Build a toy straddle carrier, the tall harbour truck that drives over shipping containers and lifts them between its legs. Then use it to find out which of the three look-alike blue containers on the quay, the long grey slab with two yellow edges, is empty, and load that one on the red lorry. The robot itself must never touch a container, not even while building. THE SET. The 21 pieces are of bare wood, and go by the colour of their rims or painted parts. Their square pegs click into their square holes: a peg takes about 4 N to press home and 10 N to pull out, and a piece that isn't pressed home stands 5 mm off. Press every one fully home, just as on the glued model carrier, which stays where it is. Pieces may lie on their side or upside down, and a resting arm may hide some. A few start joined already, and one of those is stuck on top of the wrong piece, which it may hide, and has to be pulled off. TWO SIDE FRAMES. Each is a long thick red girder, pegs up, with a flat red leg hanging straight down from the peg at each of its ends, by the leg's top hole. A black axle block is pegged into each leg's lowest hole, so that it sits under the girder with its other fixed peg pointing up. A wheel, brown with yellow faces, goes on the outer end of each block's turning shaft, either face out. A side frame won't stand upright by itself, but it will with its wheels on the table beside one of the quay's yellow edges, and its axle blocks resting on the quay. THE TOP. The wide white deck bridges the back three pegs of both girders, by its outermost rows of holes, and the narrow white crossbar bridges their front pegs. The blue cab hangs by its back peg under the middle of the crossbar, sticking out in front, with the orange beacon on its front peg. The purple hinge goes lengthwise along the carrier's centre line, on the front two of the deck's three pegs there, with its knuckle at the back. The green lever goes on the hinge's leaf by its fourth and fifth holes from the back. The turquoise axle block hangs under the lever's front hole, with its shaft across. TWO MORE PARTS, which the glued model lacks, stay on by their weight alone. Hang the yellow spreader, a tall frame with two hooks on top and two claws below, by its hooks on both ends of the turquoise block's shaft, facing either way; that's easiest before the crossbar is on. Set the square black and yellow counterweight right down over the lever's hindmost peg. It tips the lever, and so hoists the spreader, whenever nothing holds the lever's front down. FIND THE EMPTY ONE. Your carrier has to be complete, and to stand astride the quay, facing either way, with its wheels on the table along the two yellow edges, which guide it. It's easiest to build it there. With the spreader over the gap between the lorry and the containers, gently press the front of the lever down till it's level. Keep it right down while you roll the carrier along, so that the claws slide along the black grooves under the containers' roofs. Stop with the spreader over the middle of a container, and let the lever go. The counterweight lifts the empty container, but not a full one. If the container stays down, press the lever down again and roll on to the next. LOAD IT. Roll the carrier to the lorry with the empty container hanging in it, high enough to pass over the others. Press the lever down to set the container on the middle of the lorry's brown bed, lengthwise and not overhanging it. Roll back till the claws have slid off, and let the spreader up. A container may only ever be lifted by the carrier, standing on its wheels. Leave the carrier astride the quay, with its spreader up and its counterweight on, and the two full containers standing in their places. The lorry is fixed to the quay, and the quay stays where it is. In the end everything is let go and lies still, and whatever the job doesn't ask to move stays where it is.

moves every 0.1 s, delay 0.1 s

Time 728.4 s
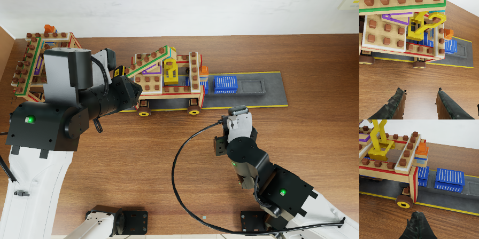C569 R528639306481542589598500521000 L472616315539571559586449503029

L496507499
L497506499
L498504500
L499502500
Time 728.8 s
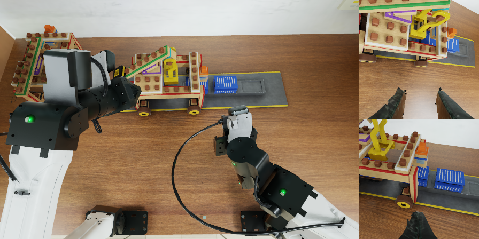C569 R528639306481542589598500521000 L471618315539572558586450504029

hold
hold
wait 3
R500500500500500500540 L500501501500500500540
R500500500500500500540 L500501501500500500540
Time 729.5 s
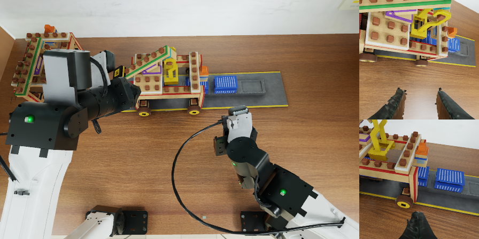C569 R528639306481542589598500521008 L471618314539572557587450504040

R500500500500500500540 L500501501500500500540
R500500500500500500540 L500501501500500500525
R500500500500500500540 L500501501500500500514
R500500500500500500525
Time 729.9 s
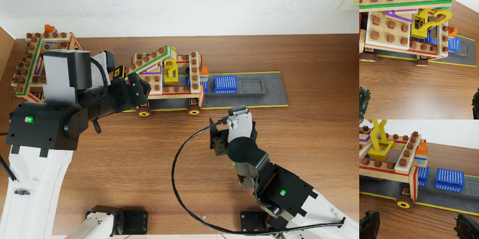C569 R528639306481542589598500521084 L471618314539572557587450504093

R500500500500500500510
hold
hold
hold
